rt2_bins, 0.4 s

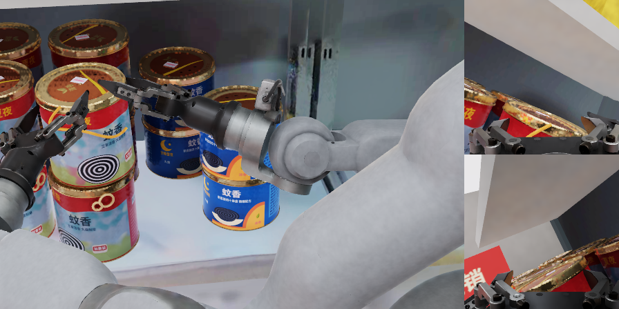R 635 39 300, 94 29 20, 34 -84 -41, 90. L 666 116 290, 40 -90 18, -86 -30 41, 90. Camera -104 727 819, 51 -67 -55, -80 -60 0

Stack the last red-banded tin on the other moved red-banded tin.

0 129 123 118 127 131 126 31 130 135 120 130 130 133 30
